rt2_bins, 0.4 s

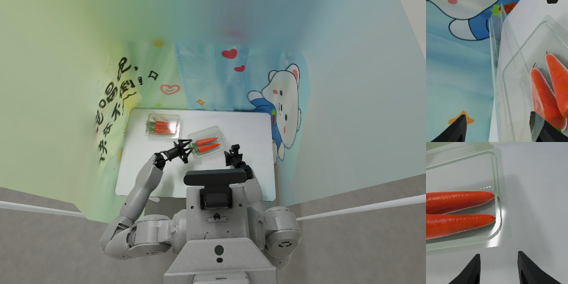R 432 -97 82, 77 34 -54, 24 -94 -25, 32. L 467 121 150, 48 -85 -23, -51 -6 -86, 54. Camera 25 14 1343, 35 -2 -94, -5 -100 0

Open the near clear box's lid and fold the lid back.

0 164 138 120 126 136 136 164 129 128 129 127 129 128 103
